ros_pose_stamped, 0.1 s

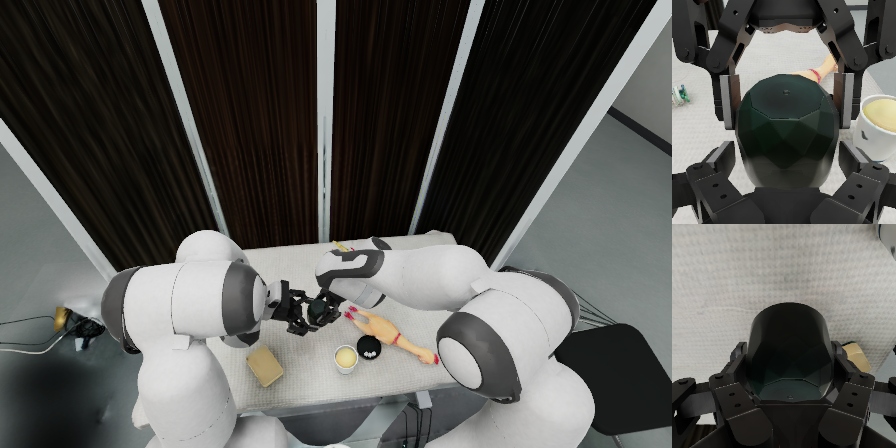R 415 86 155, -7 49 -87, -99 -13 1, 67. L 414 99 121, 12 -86 -50, -99 -13 -1, 85. Camera -117 54 1071, 71 -1 -71, 2 -100 3
right_pose: {position: {x: 0.4154, y: 0.0855, z: 0.1554}, orientation: {x: -0.728, y: 0.636, z: 0.194, w: 0.166}}
right_gripper: {position: 0.0674}
left_pose: {position: {x: 0.4139, y: 0.0994, z: 0.1207}, orientation: {x: 0.650, y: -0.572, z: 0.378, w: 0.329}}
left_gripper: {position: 0.0848}

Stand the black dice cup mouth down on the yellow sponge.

right_pose: {position: {x: 0.4153, y: 0.0857, z: 0.1554}, orientation: {x: -0.728, y: 0.636, z: 0.195, w: 0.167}}
right_gripper: {position: 0.0348}
left_pose: {position: {x: 0.4142, y: 0.0945, z: 0.1228}, orientation: {x: 0.650, y: -0.574, z: 0.374, w: 0.329}}
left_gripper: {position: 0.0850}
